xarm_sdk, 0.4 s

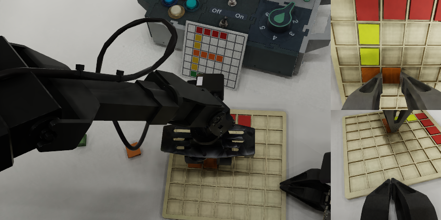R 190 -93 18, 23 81 -54, 96 -28 -1, 0. L 236 41 22, 0 0 -100, -5 -100 0, 22. Camera 0 4 729, 42 16 -89, 7 -99 -14
right.set_servo_cartesian([190.2, -92.8, 18.4, -178.6, -57.0, 72.5])
right.set_gripper_position(0)
left.set_servo_cartesian([236.0, 40.6, 21.9, 180.0, -0.2, -3.0])
left.set_gripper_position(273)

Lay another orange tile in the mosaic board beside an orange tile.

right.set_servo_cartesian([190.3, -93.2, 15.6, -178.4, -56.2, 72.3])
left.set_servo_cartesian([234.8, 41.3, 20.7, 180.0, -0.2, -3.4])
left.set_gripper_position(434)
